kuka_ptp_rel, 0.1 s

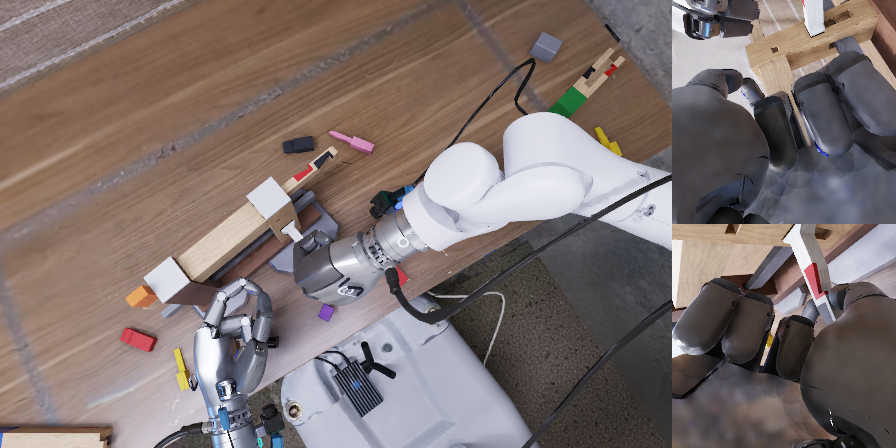R joints -20 -43 -42 -113 -108 62 -18, 474 -17 121, 49 12 -87, 11 -99 -8, 10, tips -19 -154 230, -15 -168 230, -4 -138 138, 19 -142 130, 32 -145 124. L joints 80 29 16 -114 -19 -14 7, 466 67 218, 31 -94 14, 90 25 -36, 0, tips -40 160 222, -40 166 222, -18 138 131, 4 142 127, 22 145 123. Camera 386 2 768, 18 -11 -98, -54 -84 0

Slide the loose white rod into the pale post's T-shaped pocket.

R: PTP_REL {A1 0.15, A2 0.10, A3 -0.12, A4 0.22, A5 -0.17, A6 -0.04, A7 -0.18}
R: GRIP(0.0)
L: GRIP(1.9)
